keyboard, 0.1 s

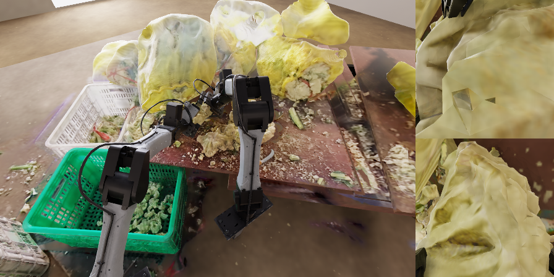R -15 632 677, -61 74 27, 75 66 -8, 87. L -80 651 621, 29 56 78, 83 26 -49, 85. Camera 1042, 0 78 62, 100 -1 0

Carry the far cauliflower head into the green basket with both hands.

R> d1 r8 s3 x40 L> d1 r9 s3 x41
